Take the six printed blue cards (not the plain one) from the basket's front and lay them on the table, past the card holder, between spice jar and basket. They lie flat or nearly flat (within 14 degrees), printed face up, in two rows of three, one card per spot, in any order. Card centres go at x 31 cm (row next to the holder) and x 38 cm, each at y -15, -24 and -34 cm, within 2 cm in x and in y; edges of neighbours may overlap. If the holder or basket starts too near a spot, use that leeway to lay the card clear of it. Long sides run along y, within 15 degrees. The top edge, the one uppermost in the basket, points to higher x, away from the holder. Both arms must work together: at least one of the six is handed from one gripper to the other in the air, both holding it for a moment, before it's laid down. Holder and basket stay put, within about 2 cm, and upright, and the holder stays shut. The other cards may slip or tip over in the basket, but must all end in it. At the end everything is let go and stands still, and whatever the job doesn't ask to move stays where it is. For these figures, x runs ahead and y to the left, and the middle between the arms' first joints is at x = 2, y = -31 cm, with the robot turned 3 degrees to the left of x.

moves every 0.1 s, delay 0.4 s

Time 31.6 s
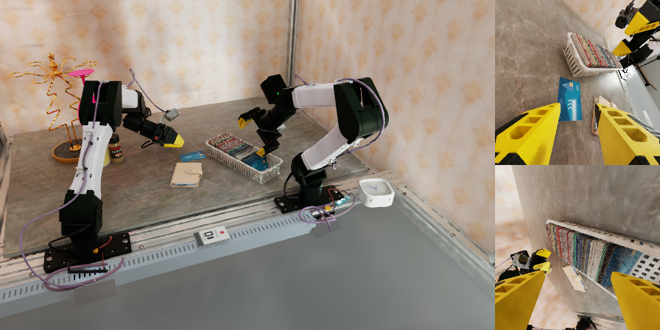C532 R502649532448576538558565450090 L445661548590544498525445420047

L502480483509496522510
L500477482513496522513
L498480483514495521509
L495490484513494520512
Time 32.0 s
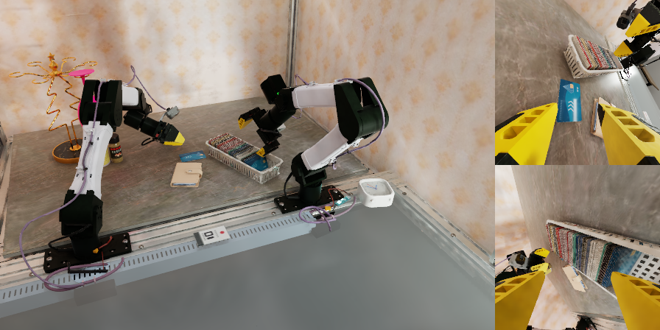C532 R502649532448576538558565450090 L445660548588548498528445421057

L494498482511493520508
L494501483511493520512
L495500487511494519509
L494496497511494515505
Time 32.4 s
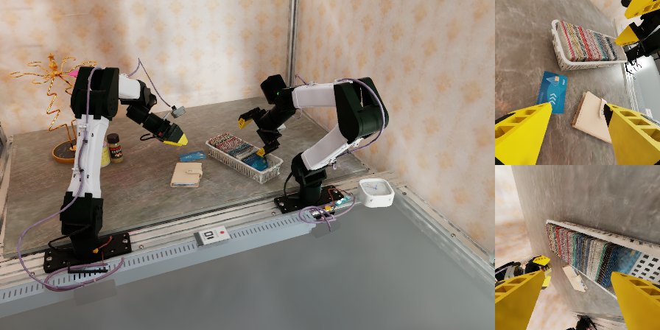C532 R502649532448576538558564450090 L448655538578563501537455419074

L493497501511495512500
L493499502510495510500
L494498501508496508500
L496496503508496506500
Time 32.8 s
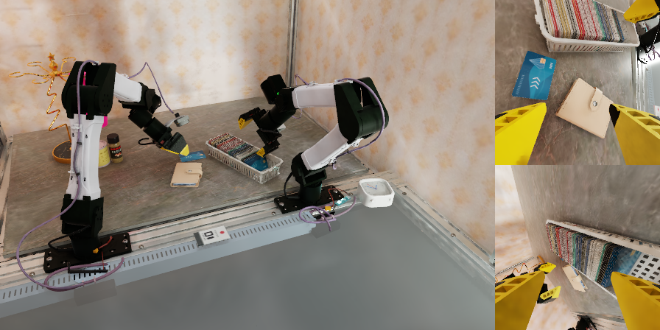C532 R502649532448576538558564450090 L448658528567574504545464419087

L496495505508497504500
L495494506508497504500
L495493505506498503500
L495493504505498502500
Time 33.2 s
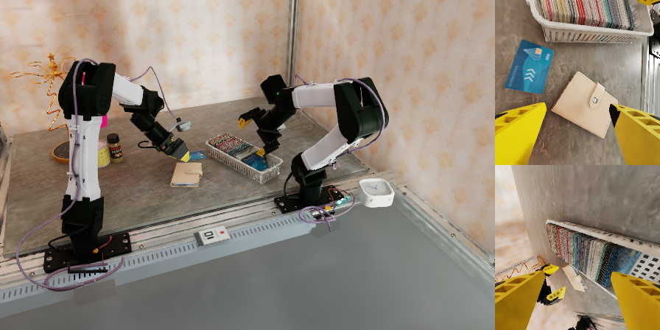C532 R502649532448576538558564450090 L448661525561579507549469419087

L495494502503499502500
L495494501503499502500
L495493503503499502500
L495493503503499502500
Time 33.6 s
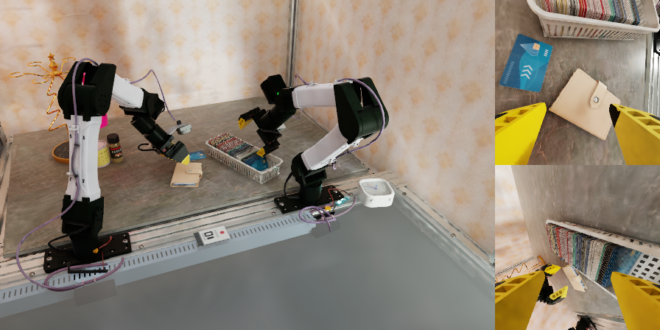C532 R502649532448576538558564450090 L448663524560580508550470419087

L495493503503499502500
L495493503503499502500
L495493503504499502500
L496493503504499501500
L496493503504499502500
L496493503503499502500
L496492503503499502500
L496492504504499502500
L496492504504499501500
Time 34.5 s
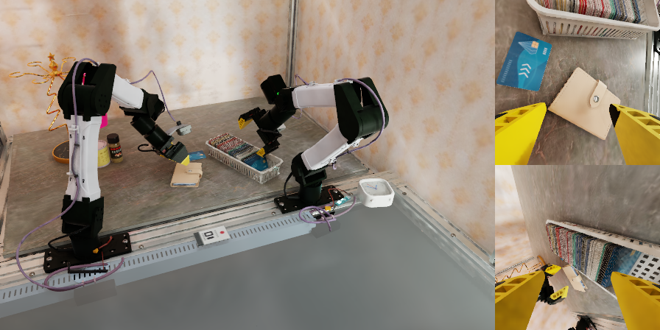C532 R502649532448576538558564450090 L448663523560580507550469419087

L496492504504499501500
L496492503503499502500
L495497503502499501500
L495501502500499501500
L494504502499499500500
L495506501
L495508501498499500500
L495511500497499501500
L495512500496499501500
L495512500496499501500
L496508501
L497504502
L497503502500499500492
L497503502500499500492
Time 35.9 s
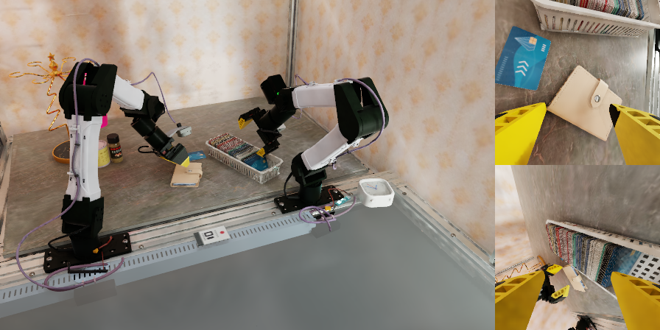C532 R502649532448576538558564450090 L448665523560580506551468420087

L497503502500499500495
L497503501
L497503501
L497503500
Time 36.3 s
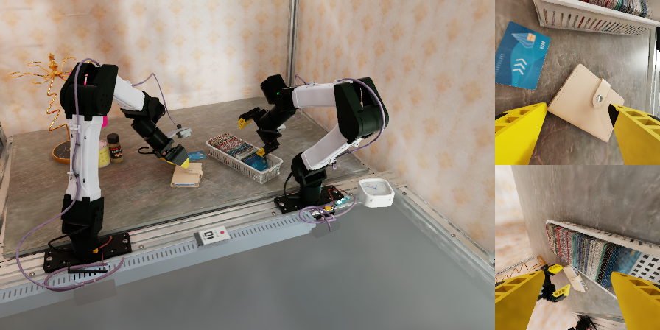C532 R502649532448576538558564450090 L448666523560580505551468420083

L497503501499499500490
L497503501499499500490
L497503501499499500494
L497503501
L497503500
L497503500
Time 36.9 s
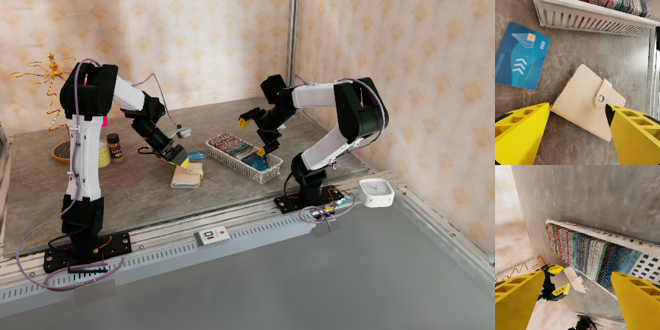C532 R502649532448576538558564450090 L448666523560580505551468420074

L498503500499500500492
L499503500499500500492
L499503500499500500495
L499502500
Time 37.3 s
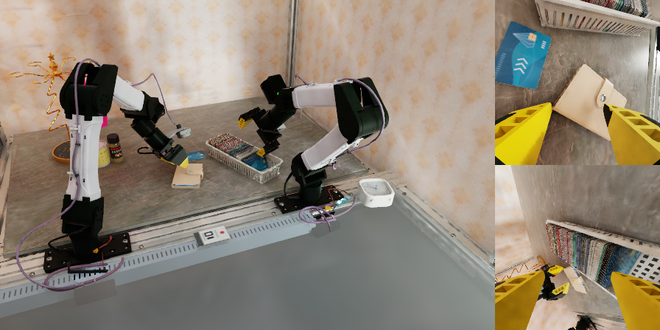C532 R502649532448576538558564450090 L447666523560580505551468420071

hold
hold
hold
hold
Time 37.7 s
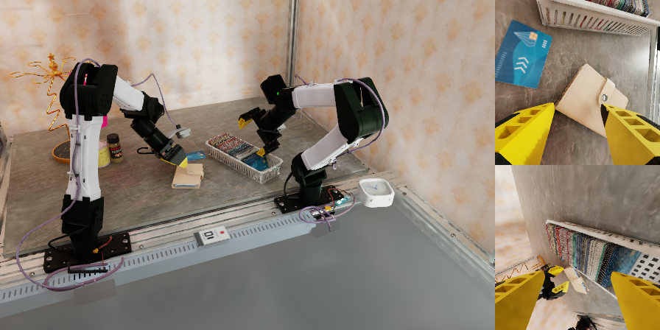C532 R502649532448576538558564450090 L447666523559580505551467420064

hold
hold
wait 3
L501499501501500500491
L501499501500500500491
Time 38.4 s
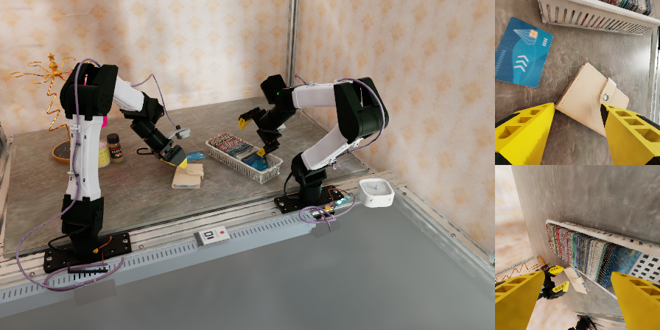C532 R502649532448576538558564450090 L447666523559580505551467421063

L501499500500500500495
hold
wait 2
L501499501501500500491
L501499501501500500491
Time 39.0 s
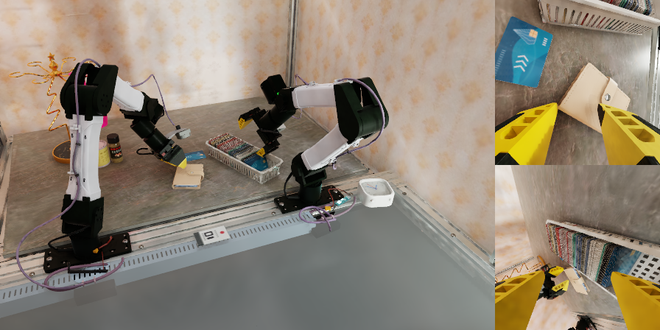C532 R502649532448576538558564450090 L447666523559580505551467421055

L500499500500500500494
hold
hold
hold
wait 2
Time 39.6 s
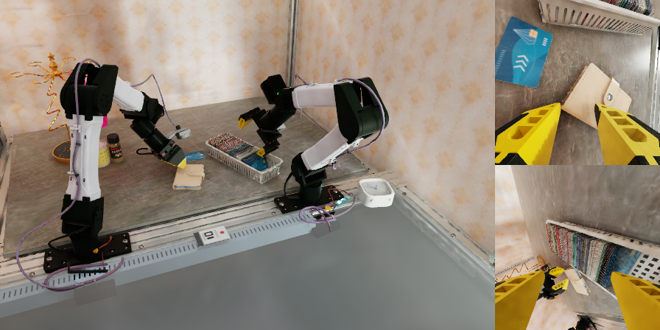C532 R502649532448576538558564450090 L447666523559580505551467421047

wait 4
L501499501501500500511
L501499501501500500511
L501499501501500500507
hold
hold
hold
L499487501
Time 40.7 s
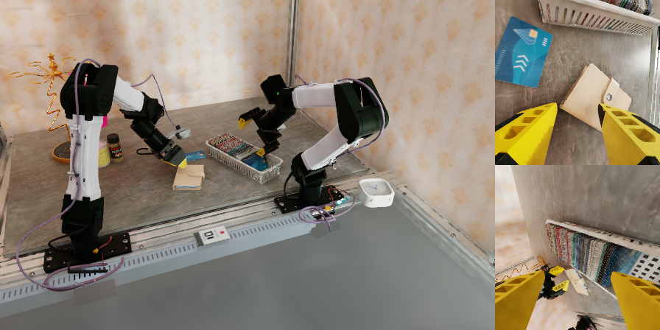C532 R502649532448576538558564450090 L447666523559580505551467421056

L499474502
R498509497496498497500 L505462501503497496500
R496518494492497495500 L511453499505494493500
R497523493490497494500 L522451496508491489495
R498523493490498494500 L530453496510489486495
R499516496493499495500 L532464498509490486500
R500513496495499496500 L536467502510489485490
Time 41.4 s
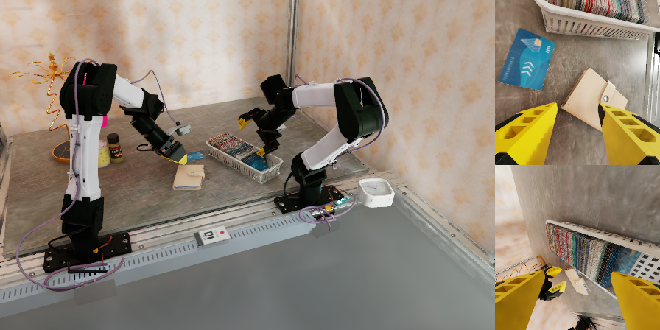C532 R502650531448577537558563449090 L447662524560579507552468421056

R500514496494499496500 L539467504510487485490
R500513496495499497500 L536468504510488487494
R500512496495499497500 L539466508512486486490
R500510496496499497500 L539467512514483486491
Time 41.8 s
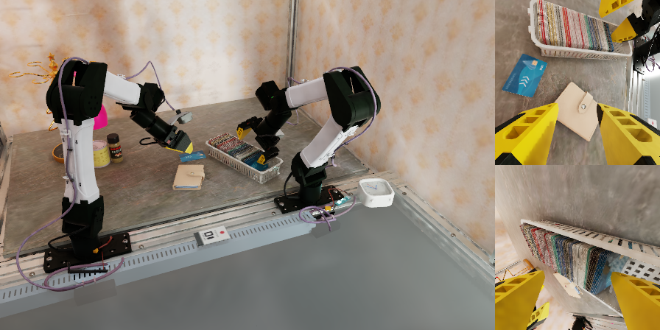C532 R502657530454584527563553444090 L454651521567572517556467424050

R500509497496499497500 L533472512513483489495
R500505498 L536471513514482487492
R499501499500499500500 L537469516515480485492
R499498500 L533470515514481486495
